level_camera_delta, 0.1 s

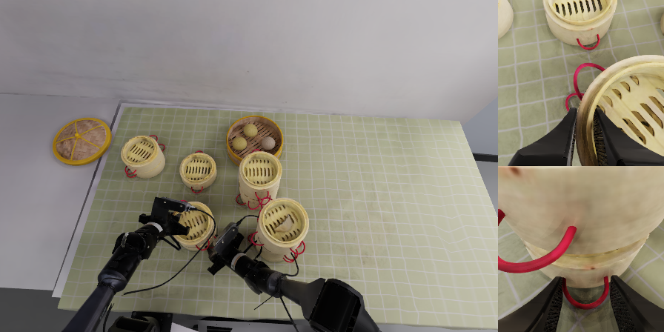R -105 898 184, -64 57 51, 62 0 78, 41. L -219 808 246, 15 82 56, 96 1 -27, 15. Camera 926, 1 89 46, 100 -1 0

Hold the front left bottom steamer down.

R500500500500500500459 L498506504498499501485
